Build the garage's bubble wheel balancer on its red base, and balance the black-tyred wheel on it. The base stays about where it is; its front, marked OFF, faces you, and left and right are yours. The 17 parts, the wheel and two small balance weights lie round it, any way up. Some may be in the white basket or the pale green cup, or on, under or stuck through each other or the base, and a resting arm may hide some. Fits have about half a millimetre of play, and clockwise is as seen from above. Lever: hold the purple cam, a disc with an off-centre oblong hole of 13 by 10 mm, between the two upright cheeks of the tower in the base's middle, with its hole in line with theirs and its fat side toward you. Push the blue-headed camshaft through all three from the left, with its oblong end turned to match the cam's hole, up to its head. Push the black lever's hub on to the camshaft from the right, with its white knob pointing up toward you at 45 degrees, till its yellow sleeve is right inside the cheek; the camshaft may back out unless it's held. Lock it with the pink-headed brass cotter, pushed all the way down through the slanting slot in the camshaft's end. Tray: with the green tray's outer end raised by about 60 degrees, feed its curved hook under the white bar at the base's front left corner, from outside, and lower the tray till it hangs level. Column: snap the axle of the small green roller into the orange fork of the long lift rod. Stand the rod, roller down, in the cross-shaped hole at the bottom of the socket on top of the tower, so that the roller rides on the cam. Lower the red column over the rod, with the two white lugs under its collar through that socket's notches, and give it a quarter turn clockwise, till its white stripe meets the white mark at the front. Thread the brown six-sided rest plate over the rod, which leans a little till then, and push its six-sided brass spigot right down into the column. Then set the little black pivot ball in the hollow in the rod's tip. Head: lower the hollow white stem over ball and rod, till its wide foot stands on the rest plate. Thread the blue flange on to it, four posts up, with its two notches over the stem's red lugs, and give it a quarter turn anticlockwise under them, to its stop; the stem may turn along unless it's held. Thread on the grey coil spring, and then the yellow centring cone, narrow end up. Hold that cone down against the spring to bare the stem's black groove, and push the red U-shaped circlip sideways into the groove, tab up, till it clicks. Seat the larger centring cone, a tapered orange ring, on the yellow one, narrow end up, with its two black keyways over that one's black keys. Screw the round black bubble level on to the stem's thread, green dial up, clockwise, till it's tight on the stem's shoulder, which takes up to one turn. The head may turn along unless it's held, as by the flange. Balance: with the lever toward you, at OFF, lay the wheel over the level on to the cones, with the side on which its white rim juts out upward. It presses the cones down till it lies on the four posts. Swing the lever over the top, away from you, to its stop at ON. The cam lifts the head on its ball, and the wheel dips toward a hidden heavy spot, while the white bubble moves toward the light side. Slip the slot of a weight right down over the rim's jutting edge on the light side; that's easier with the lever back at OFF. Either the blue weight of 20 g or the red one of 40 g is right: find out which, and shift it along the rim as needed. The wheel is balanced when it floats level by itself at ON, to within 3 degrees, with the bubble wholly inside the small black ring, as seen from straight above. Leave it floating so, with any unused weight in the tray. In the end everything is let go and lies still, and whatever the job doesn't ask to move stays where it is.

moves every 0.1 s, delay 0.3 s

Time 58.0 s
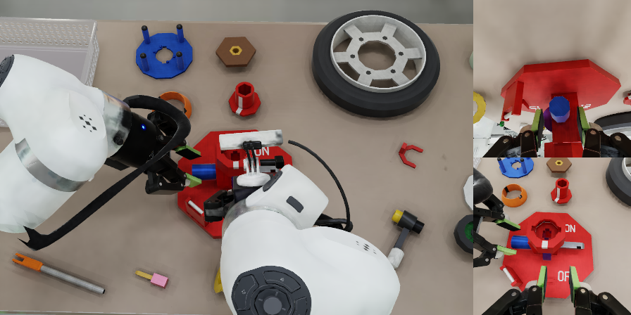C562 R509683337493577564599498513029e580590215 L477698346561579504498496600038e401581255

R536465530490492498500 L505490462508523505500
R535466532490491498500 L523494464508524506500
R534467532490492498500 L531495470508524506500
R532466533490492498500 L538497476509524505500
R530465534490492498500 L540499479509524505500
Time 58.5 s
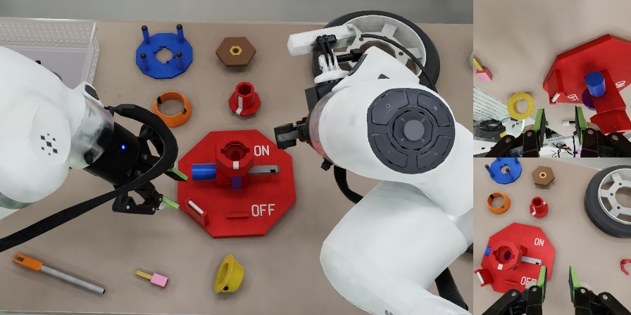C562 R527665352488585551596497526029e596584223 L478693329553585493535485592038e396581244

R526464534490492498500 L542501483508524505500
R522464532491492498500 L544501485508524505500
R512472522493494499500 L545501487508524505500
R506482514495497499500 L545502487508523506500
R500496505 L546503489508523506500
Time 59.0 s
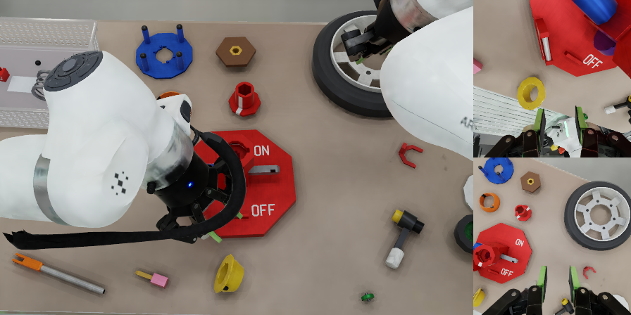C562 R543645369485593535592499540029e600581235 L499692317539591486574478563038e401581249

R500501502 L546503491508524506500
R502504501 L546504492508524505500
R502503501 L546504494508524505500
R502503501 L547507495508524506500
R500502501 L548507497509524506500
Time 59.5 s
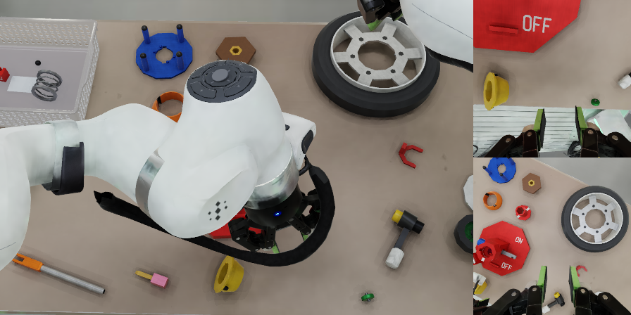C562 R544640372485594530590501543029e599580241 L522694311523596487596480520038e414584263

L548509500509524506500
L546510501508524506500
L543513506507523506500
L541516510508522505500
L529513509506516504500
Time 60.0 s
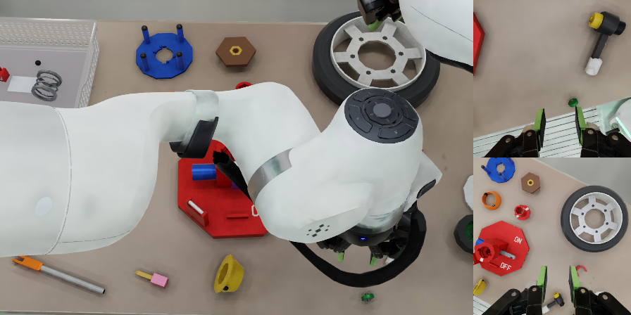C562 R544641372485594530590500543029e599580242 L546698309509600496596491472038e431595277

L519508505503510503500
L507501503501505501500
L502500501
L500501498
L500501497
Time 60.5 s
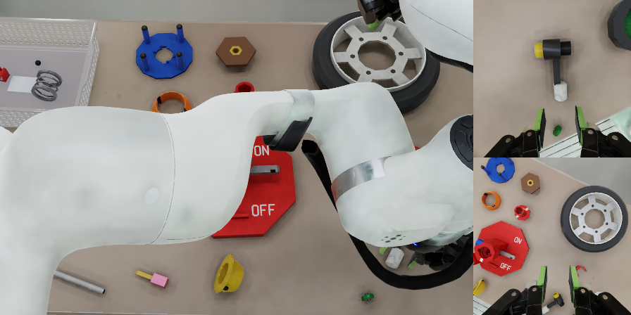C562 R544641373485594530590500543029e599580242 L559703313502600503586500449038e445606283

L501501498
L501501498
hold
hold
hold
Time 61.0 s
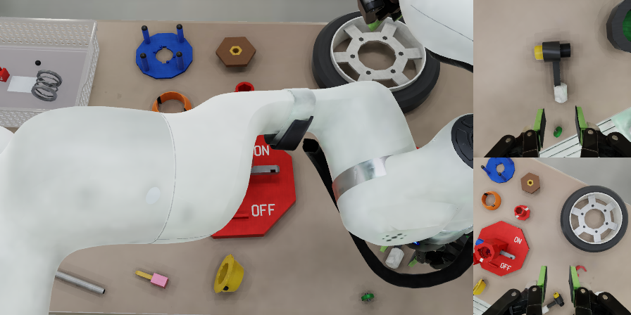C562 R544641373485594530590500543029e599580242 L559704312503600503586499448038e446607283

hold
L500505500
L501510500500500501500
L502519500
L503524501500499501500
L502522502
L501518502
L501510502
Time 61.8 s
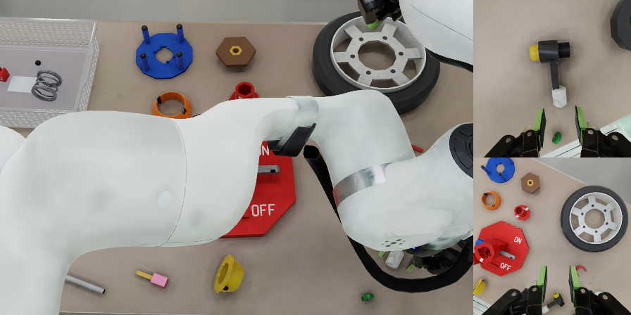C562 R544641373485594530590500543029e599580242 L559712312501600502586500449038e447609284

L500507501
L500503501501500501462
L500501500501500501462
L501500500501500500464
L501500501500500500473
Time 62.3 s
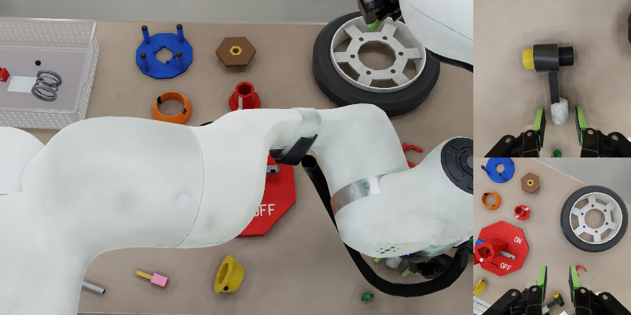C562 R544641373485594530590500543029e599580242 L559716313501600503586501449035e449611285

L500500502500500500480
L500500501500500500480
L500500500500500500480
hold
L500495500
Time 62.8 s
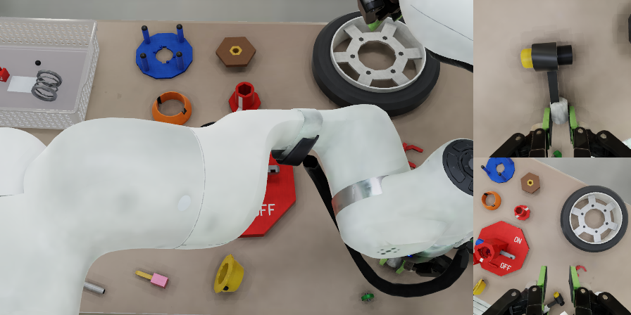C562 R544641373485594530590500543029e599580242 L560716313501600503586501449020e448611284

L500490500
L492480499
L485473498
L468471503
L456474508
L450477516496499499490
L453476521493499498490
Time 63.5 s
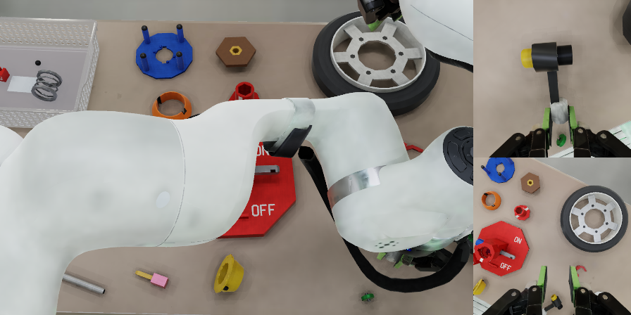C562 R544641373485594530590500543029e599580242 L551705314500600504586502449020e441603282

L457476527487498496490
L457475528483497495490
L459474529481496495490
L461473529481496495490
L465472529481497494490
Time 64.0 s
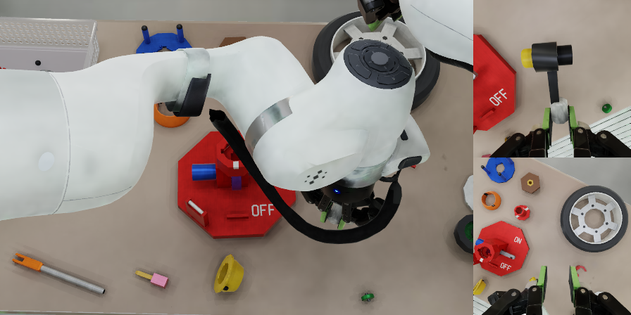C562 R544641373485594530590500543029e599580242 L527692328506599484588487454020e425594282

L464472532481497494490
L465472533481496495490
L467471533481496495490
R498502499501497501505 L471467528481497495490
R495504499501495501505 L473463525481497495490
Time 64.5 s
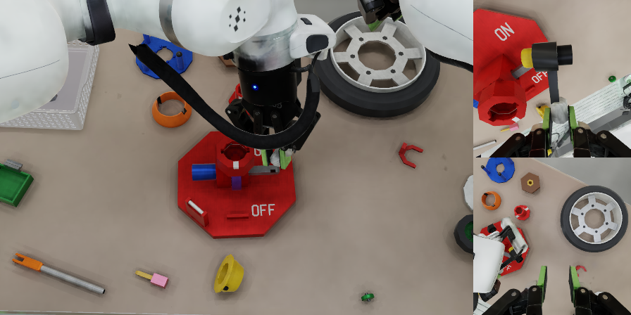C562 R544641373485594530590500543029e599580242 L508679344515588456589468468020e418595290

R485512497503487502500 L483470515486497496490
R477517496505480503500 L491479507491498497490
R472521495506477505500 L500491499496499499490
R473521496507476505500 L502495499
R471520496507475505500 L502499500
